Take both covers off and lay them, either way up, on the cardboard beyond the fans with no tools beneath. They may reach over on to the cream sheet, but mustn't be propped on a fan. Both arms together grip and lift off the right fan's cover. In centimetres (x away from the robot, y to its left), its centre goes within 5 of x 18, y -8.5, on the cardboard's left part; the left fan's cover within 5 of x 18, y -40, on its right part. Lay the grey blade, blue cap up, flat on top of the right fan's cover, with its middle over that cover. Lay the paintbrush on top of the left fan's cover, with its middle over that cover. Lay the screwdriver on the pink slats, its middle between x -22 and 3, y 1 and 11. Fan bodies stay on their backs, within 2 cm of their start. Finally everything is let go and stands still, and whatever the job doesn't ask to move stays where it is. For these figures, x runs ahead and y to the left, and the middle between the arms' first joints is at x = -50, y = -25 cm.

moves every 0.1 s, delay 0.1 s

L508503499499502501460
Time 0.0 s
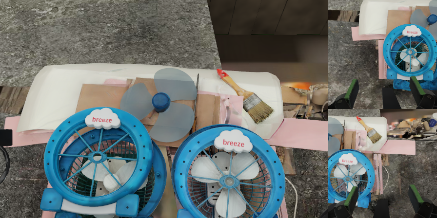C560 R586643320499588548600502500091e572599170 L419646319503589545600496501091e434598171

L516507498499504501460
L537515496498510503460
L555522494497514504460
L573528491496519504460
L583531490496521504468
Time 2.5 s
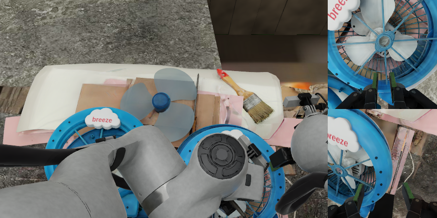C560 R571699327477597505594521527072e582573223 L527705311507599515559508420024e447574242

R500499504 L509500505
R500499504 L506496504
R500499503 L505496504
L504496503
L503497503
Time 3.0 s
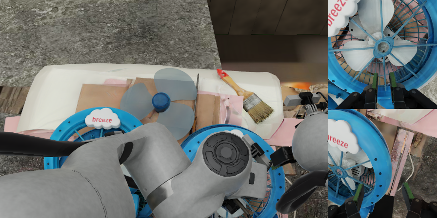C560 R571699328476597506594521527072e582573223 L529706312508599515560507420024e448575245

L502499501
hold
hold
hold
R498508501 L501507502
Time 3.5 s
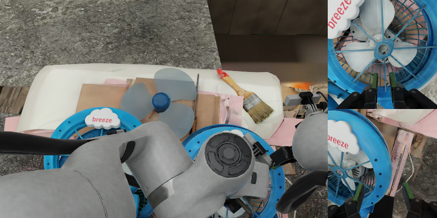C560 R571699328476597507594521527072e582573224 L530705313508598516560508420024e448575246

R496515502 L503513503
R494524503 L504519504
R494530503 L505524505
R495530503 L504524505
R497528503 L503522505
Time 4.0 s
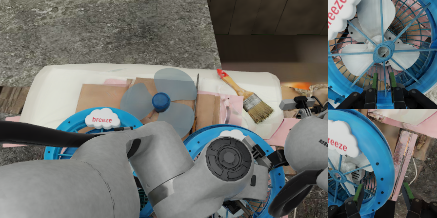C560 R569704328475597508594522527072e582572228 L530710313507598516560509420024e450576249

R498521502 L501517504
R499516501 L500512503
R500510501499500499460 L500507502500500500476
R501505501499500500460 L500503502500500500476
R501502501499500500460 L500501502500500500480
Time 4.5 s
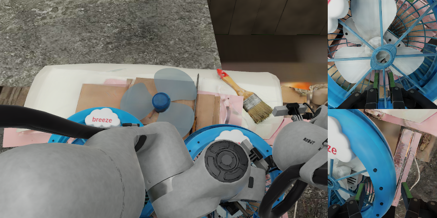C560 R568711328476597507594521527063e580572235 L531715314508599515560508420015e451578255

R501501502499500500460 L499500502500500500490
R500500502499500500460 L499500502500500500495
R500501502499499500460 L499500502
R500501502499499500460 L499500502
R500500502499499500460 L499500502
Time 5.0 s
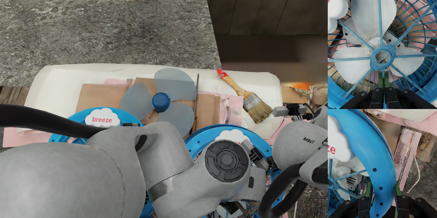C560 R568711328476597507594522527041e580572235 L531715314508599515560508420005e451578255

L499500502
L499500502
L499500502
L498500501
R500493499 L499493500
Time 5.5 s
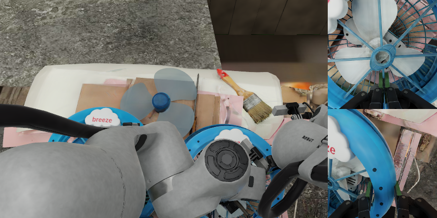C560 R568711329476597507594521527041e579572236 L531715314508598516560508420005e451578255

R501485498 L499485499
R500471498 L498471500
R499458497 L497458500
R495448502499501501490 L492447505499501502496
R491443506498502501490 L488441510498501503496
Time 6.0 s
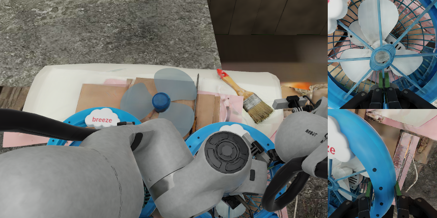C560 R568706331476597505593522528041e580572235 L531710316509599515561506421005e450577252

R488446512496502501490 L484442516497502503496
R486452517495502501490 L483447521495502503496
R488463515495502501490 L485460519495502502496
R491474511495502500490 L488471515495501502496
R494485504496501500490 L491484507496501501496
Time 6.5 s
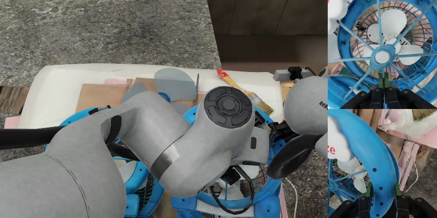C560 R564690338473596503593525527041e580572230 L527692323506599512561506421005e446574243

R496493499496501499490 L493492502497501501496
R497496495497501499490 L494496499497501501496
R498497494497502500490 L495497498497501501496
R499497494498502500490 L496497498
R499496494 L496496498
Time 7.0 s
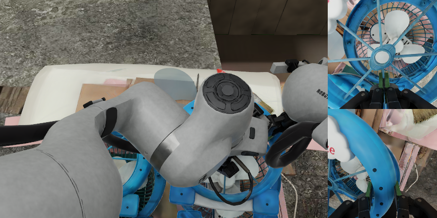C560 R563688340474596500593525528041e579572233 L526690325505599511561505421005e446574243

R499496495 L496497498
R500496496 L497497499
R501496496 L498498498
R502497496 L499498498
R502497497 L500499498
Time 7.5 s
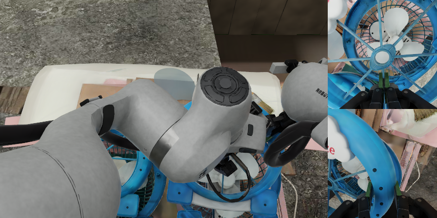C560 R562688340473596499593526526041e579572232 L525689325505600508560504420005e446574243

R502498497
R502499497
R501500497 L499501499
R501501498 L499502499
R500501498 L498502499
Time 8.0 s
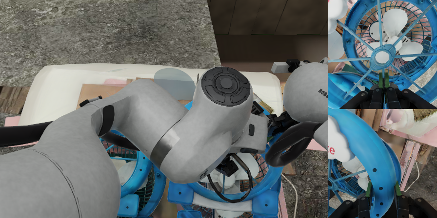C560 R563687339474596499593526525041e580572231 L526689324505600508560504420005e445574243

L498502500
L498502500
L498502500
L498502501
R500500500500500500533 L498502501
R500500500500500500534 L498502501
R500500500500500500534 L498502501
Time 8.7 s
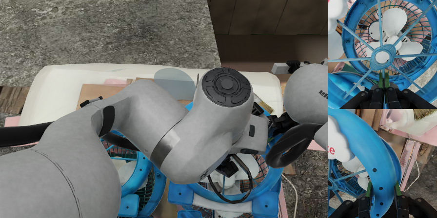C560 R563687338474596499593526525045e580572231 L526689324505600508560504420005e445574243

R500500502500500500525
R503492503500500500516 L504498499
R505484503500500499506 L506497499
R508466505 L498498504
R510450509 L491498509
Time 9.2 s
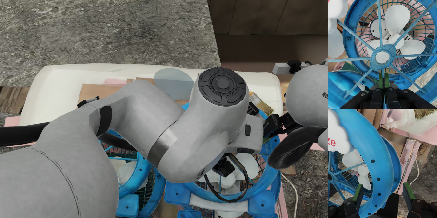C560 R563685337474596499593526527074e580572229 L524690324504600508561503420005e445574243

R496456523502502498500 L472498521
R480468536505503496500 L455498531500499499496
R465490545505503494500 L438499541
R456506550505502493500 L429499544500499499496
R453517557505502492500 L426499545499499499496
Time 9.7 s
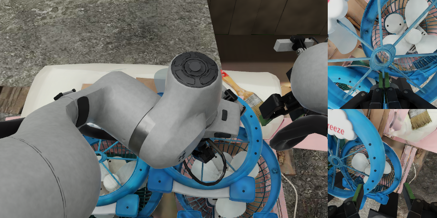C560 R559671343476597504594522528074e580572226 L511690333504600507562504422005e443574244

R453522561506503492500 L426500545499499499496
R453523564506503492500 L429501545499499499496
R453522564506503493500 L431502546
R452521564507503493500 L434504549498499499496
R451521564507503493500 L437506553
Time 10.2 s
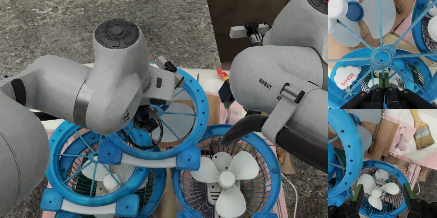C560 R541676358484598512595512528074e573572239 L482690350503600508565504424005e439574246

R450525562507503493500 L440509559497499499496
R449529560507503494500 L441511562497499499496
R448537557506503495500 L442513566496500500496
R448543554506502496500 L442514568496500500496
R448552548504502497500 L443515570495500501496
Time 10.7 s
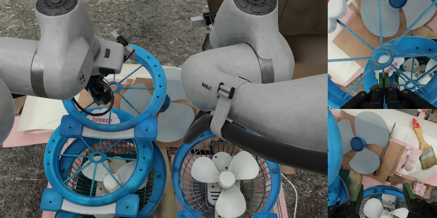C560 R524683373491598520596503528074e563576254 L457691369503600508569503427005e435576257

R448559544503502498500 L443516572496500501496
R450565538 L444517573496500501496
R451568534 L444518573496500501496
R455567530 L449518567496501501496
R457565528 L455517561496501501496
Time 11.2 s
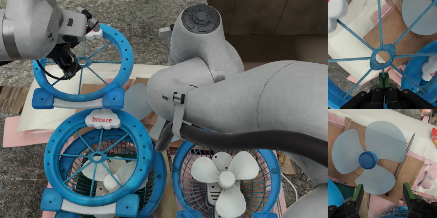C560 R508701381494597522596500527074e553584270 L435694391503600506571502430005e431585275

R464553525 L466515548496502501496
R471542523 L475513536497502501496
R479528519 L485510523497502501496
R486518516 L492507514497502501496
R489512513 L495506507497502501496
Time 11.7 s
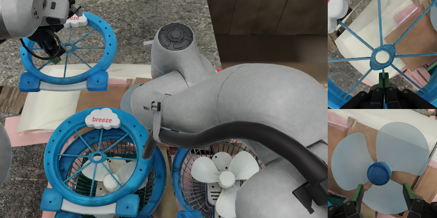C560 R500715384494597522596500527074e545592279 L424697404503600504572501431005e427594287

R491510511 L495505504498503501496
R491511510 L495505502498503501496
R492511509 L495506501498503501496
R492511508 L495506502
R494509506 L496505502
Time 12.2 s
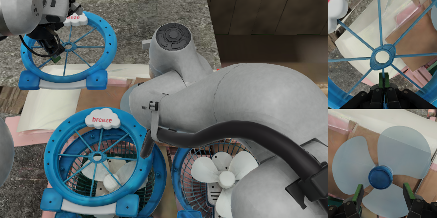C560 R498716386494597523596500526074e544594280 L424698405504600503571500430005e427596289

R497505504 L497503502
R500501503 L498501501
R502498501
R503497500 L500498499
R502497499 L500498498
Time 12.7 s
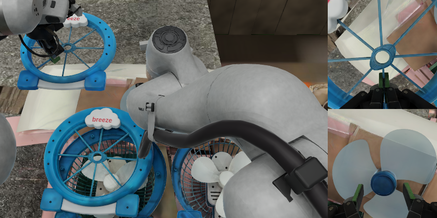C560 R496719388494597524597500526074e543596282 L423699406503600502570500429005e427597290

R501498498 L500499498
R501498497 L500499498
R501498497 L500499498
R501498497 L500499498
R501498497 L500499498
R501498497 L500499498
R501499497 L501499498
R501499497 L501499498
R502500497 L501499498
R502500497 L501499498
R502500497 L501499498
R501500497 L501499498
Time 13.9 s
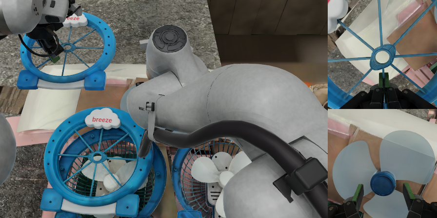C560 R497718388494597524597500526074e543596282 L423699406503600502570500429005e427597290

R501500498 L501500498
L501500498
L501500498
hold
hold
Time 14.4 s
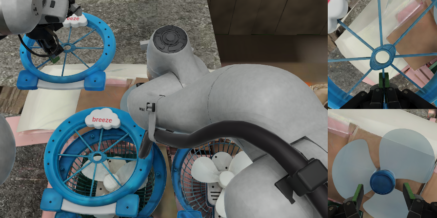C560 R497718387494597524597500526074e543596281 L423699406503600502570500429005e427597290

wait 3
R498505502
R497511505
R496517507
R494523510
R494525511
R493524513
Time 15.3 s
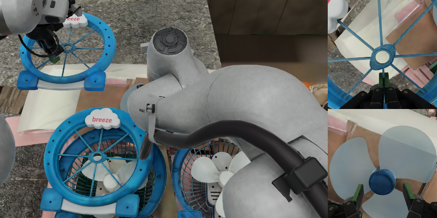C560 R497721387495597523597499526074e543596282 L423698405503600502570500429005e427597290

R493520513
R493516513
R493511513
R493508513502500502500
R493506513502500502460
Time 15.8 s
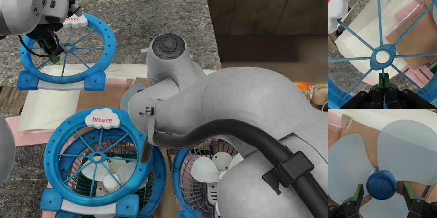C560 R498725386496598521597499526074e542599284 L423698405503600502570500429005e427597290

R493506513502500502460
R493506513502500502460
R493507512502500502460
R495506509501500502460
R497506506501500502460
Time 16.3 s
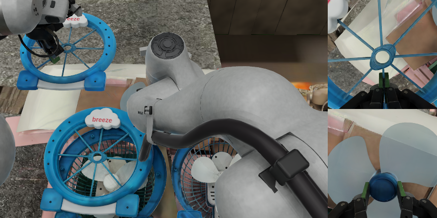C560 R497725388495597523597499526052e541599284 L423698405503600502570500429005e427597290

R498506504500500501460
R499507502
R500507501
R500507501
R500507500
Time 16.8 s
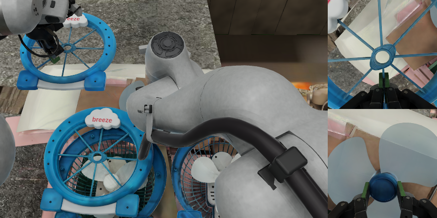C560 R496725390494597524597500526052e541600285 L423698405503600502570500429005e427597290

R504503504
R509500508
R512489510
R514479511
R518465509 L508503500500500499496
R519453506 L516506500501500497496
R536450504 L536512499502500494496
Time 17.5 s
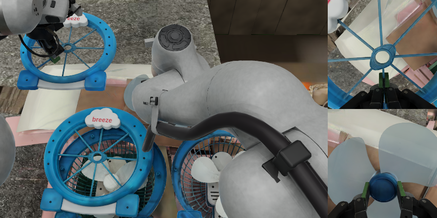C560 R500722395494597525597499525052e544600287 L424698406503600503570500429005e427597290

R553451502 L553518497503499491496
R568456500 L561525496503499489496
R575461498 L561531494503499488496
R568467493 L548537495502499491496
R557471490497499501490 L535542496501499494496
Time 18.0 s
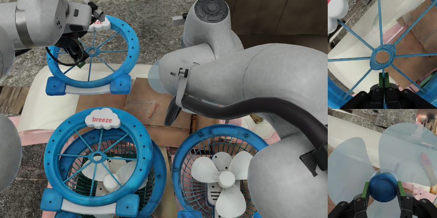C560 R521711404495596526597499525052e552596286 L442705406512599507570497429005e429597290

R538475486497499501490 L524546498500499496496
R524478484497498501490 L518548499500499497496
R510482481497498501490 L514541501500499497496
R502484481497498501490 L511534501500498497496
R498486480497499501490 L507521502
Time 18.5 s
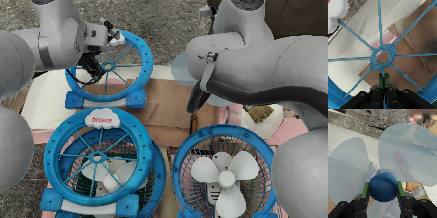C560 R535707407495597526597499525052e558594285 L450721404514599507569495428005e431601294

R498486481497499501490 L505510503
R498486481 L504504503
R499485481 L504501503
R500485484 L504501503
R500486489 L504501502
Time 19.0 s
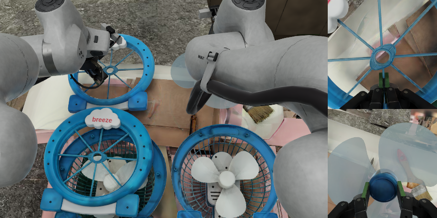C560 R535706404494597523597500526052e558593284 L451724404515599508570495429005e431603295

R500490494 L503501502
R500496498 L502501502
L500502503
R499503503 L499502503
R499503504 L499502503
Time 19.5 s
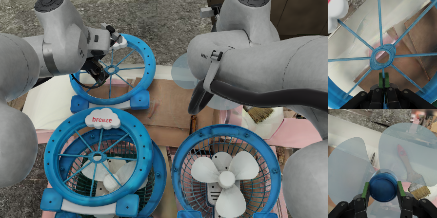C560 R535702401494597523597500526052e559590281 L452724404517598508571493430005e431603296

R499502505 L498501502
R499502505 L498501502
R499502505
R500502505
R500502505
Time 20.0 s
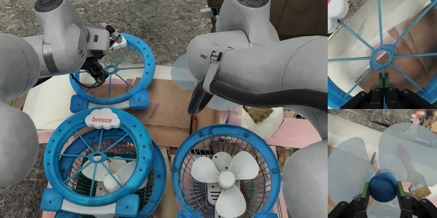C560 R535703400494597522597500526052e559590281 L451725405517598508571494430005e431604296

R500501505
R500501505
R500500505
R500500504
R500500503
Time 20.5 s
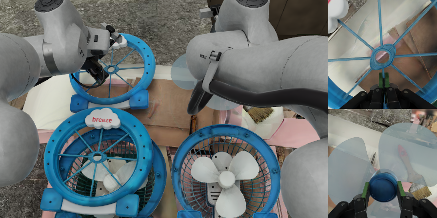C560 R535703401494597522596500526052e559590281 L451725405517598508571494429005e431604296

hold
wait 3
L500505497
L501511495
L501517492
L501522490
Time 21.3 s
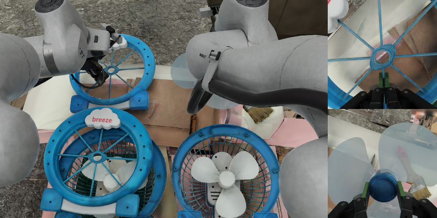C560 R535703402494597523597500526052e559591282 L451725405517598508571494429005e431604296

L500522489
L500520487
L499514487
L499509487
L500504490501500500520
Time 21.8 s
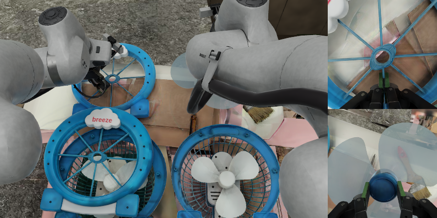C560 R535703402494597523597500526051e559591282 L452733401517598507571493430005e431606298

L500501492501500500520
L500499493501501500518
L500499493501501500508
L498490492
L497480491
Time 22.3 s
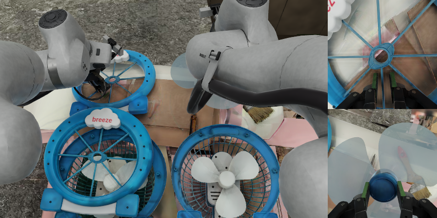C560 R535703402494597523597500526051e559591282 L451734401517598507570494429025e431606297

R491500500 L490462487
R482500502 L484447484
R461501506501500499490 L465440475498494500500
R443501511 L449439466496489499500
R426501517501500497490 L433443459494484498500
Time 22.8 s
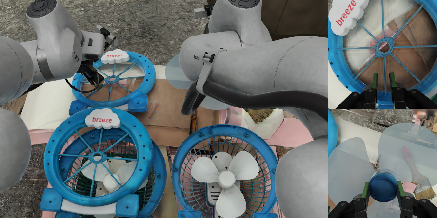C560 R529703401493597523597501526051e556592282 L447721401517598510572495431025e430599291

R418502521501500495490 L425447454494482498500
R416503523500500494490 L423450452494481498500
R417504524500500494490 L425452452494481498500
R419504526500500494490 L436456455494482498500
R420504527500501494490 L444461460495484498500
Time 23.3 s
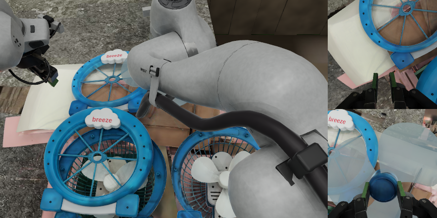C560 R495704404494597525596499527051e544600286 L418702389517598509585490448025e424587277

R426506526500501493490 L461471468496487498500
R430508526500501493490 L474479474496490499500
R443515522500501494490 L489489481497493499500
R453522519501502495490 L497495486497496499500
R470523516501502496490 L502499489497497500500
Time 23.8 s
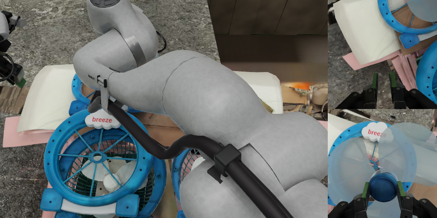C560 R466706406497597525596496527051e530616291 L404692381518598509590487459025e422582269

R482521514501502496490 L502500490497497500500
R494512512500501496490 L501499490498498500500
R502503511500501496490 L501499491
R506497509500501496490 L501499492
R508495507500502496490 L500498494
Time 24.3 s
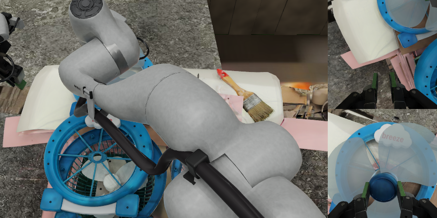C560 R457714408497597526596496527051e525629294 L405692380519598508591486460025e422581268

R509495505500502497490 L500498496
R509497504500502497490 L499499498
R508498504
R506499503
R503500502
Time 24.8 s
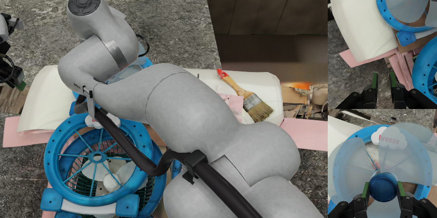C560 R459712409500597526596493526051e525630294 L405692378519598508591486461025e422581267

hold
L499501501
hold
hold
R499500498
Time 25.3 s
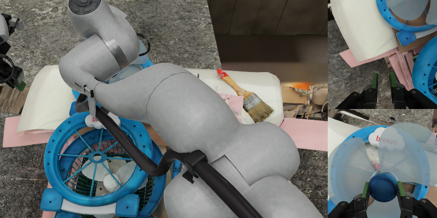C560 R459713410501596526596492525051e525631295 L405692378518598508591486461025e422581267

hold
hold
hold
hold
hold
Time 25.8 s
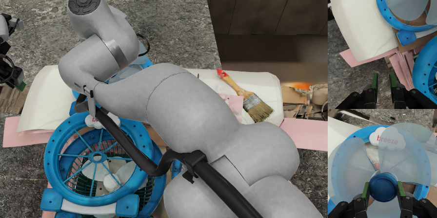C560 R459713410500597526596493525051e525631295 L405692378518598507591486461025e422581267

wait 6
R499504501
R498509502
R497515503
R497520504
R497521504
R497520505
R497515504
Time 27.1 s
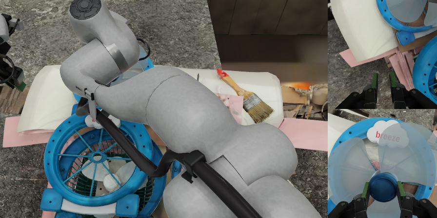C560 R459717409501597524596492525051e525633295 L405692378518598507591486461025e422581267

R498512503
R498507502502499500525
R498505502501499500525
R498502502501500500525
R498502502501500501517
